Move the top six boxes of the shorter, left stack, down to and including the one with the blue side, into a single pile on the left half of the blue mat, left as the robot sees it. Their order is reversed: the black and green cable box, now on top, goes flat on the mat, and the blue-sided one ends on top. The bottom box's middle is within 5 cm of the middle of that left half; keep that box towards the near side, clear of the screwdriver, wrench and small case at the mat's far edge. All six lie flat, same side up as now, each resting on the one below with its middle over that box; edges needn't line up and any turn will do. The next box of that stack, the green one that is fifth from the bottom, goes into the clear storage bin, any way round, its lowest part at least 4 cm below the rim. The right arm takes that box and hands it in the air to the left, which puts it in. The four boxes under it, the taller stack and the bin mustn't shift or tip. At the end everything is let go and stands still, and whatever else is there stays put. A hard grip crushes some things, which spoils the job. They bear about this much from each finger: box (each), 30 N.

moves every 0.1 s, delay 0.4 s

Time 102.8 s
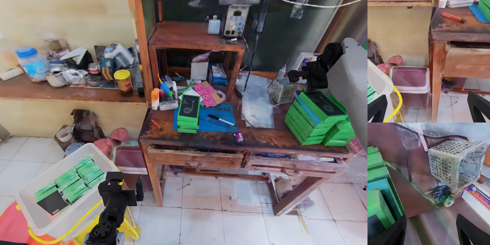C547 R632613407518588545495455589057e624601281 L451651326500533594600500500089e456644166 E500547

R503479495
R499469502
R498465497504498500500
R498462491509497501500e521490486
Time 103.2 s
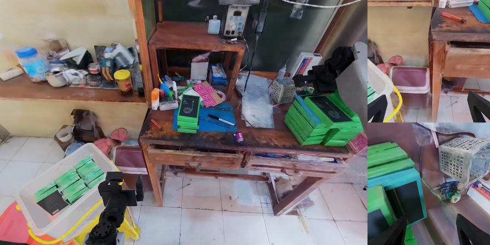C547 R633612399518588544495456590057e631602274 L451651326500533594600500500089e456644166 E500547

R499475476513497502500e533500462
R505489465516497502500
R503501464514497502500e529515444
R499503468512497502500e523513451
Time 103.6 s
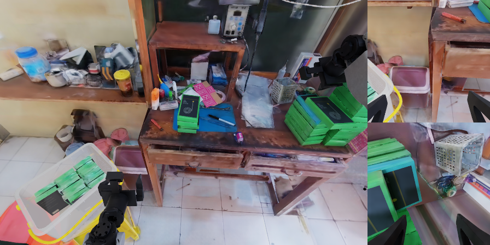C547 R632601398517586547494453588057e633599274 L451651326500533594600500500089e456644166 E500547

R497500470512497502500e520511453
R497498473511497501500e517509458
R499501480507498500500e512506470
R499505481506498500500e509506471
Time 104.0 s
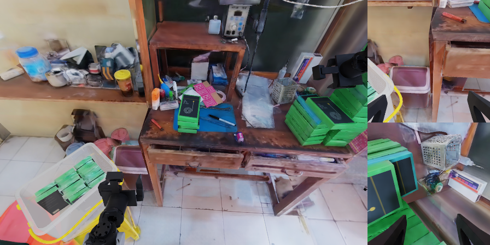C547 R633595390512578562494438578057e643601261 L451651326500533594600500500089e456644166 E500547

R499504481506498501500
R499506479506497501500
R500506479507498501500
R499507481505498501500
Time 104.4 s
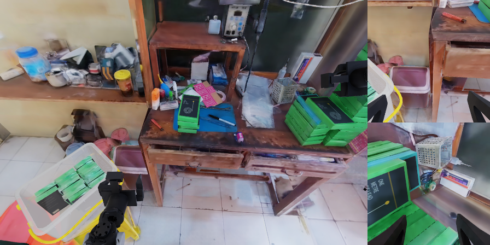C547 R633593382509568572493428569057e648604247 L451651326500533594600500500089e456644166 E500547

R498510481505498501500
R499510481505498501500
R500511479505498501500
R498513480505497501500
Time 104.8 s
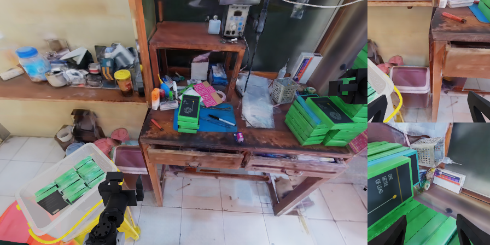C547 R634592375506560580494421560057e650607236 L451651326500533594600500500089e456644166 E500547

R498514479505497502500
R498512483504498502500
R498513481505498501500
R499510483505498501500
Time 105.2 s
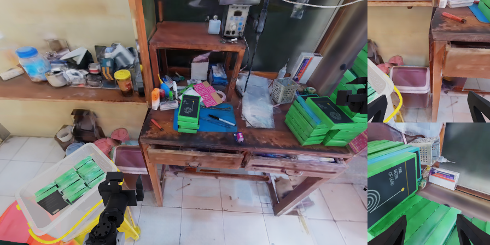C547 R636592368504552585494415552057e650611225 L451651326500533594600500500089e456644166 E500547

R500511477506498502500
R501510482505498501500
R502513476507498501500
R502516470510497502500
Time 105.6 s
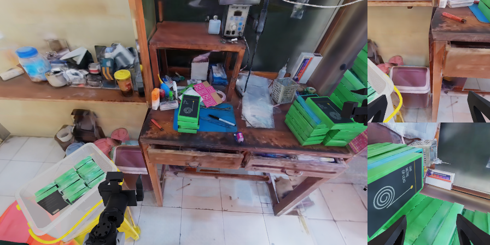C547 R636594362500544590494411544057e647616215 L451651326500533594600500500089e456644166 E500547

R505516463513497503500e471520448
R502522474505498503500e481512463
R500527485505498502500
R502524492511497502500
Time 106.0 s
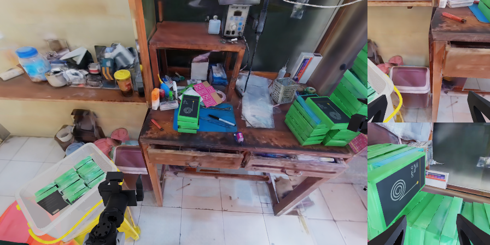C547 R638595354497533594495406533057e642622204 L451651326500533594600500500089e456644166 E500547

R503528497510498502500
R504533500505499502500
R501525503504499502500
R501515503505499501500
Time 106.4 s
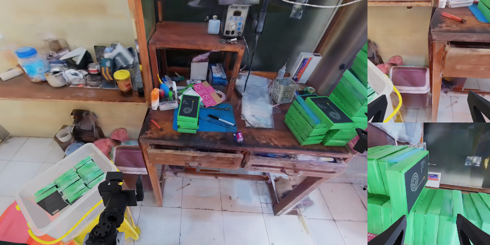C547 R639600346492519598496402519057e633628190 L451651326500533594600500500089e456644166 E500547

R500512502504499501500
R499510501503499501500
R499509502
R500509502502499500500
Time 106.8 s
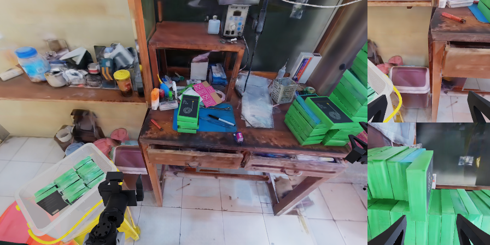C547 R641611346491509599499400509057e627632187 L451651326500533594600500500089e456644166 E500547

R499507502503499500500
R499509502503499500500
R498507502
R499504501
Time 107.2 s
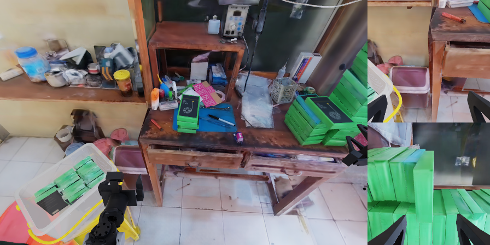C547 R641613346489504599500400504057e625633187 L451651326500533594600500500089e456644166 E500547

hold
R498500500
R498500500
R498499500
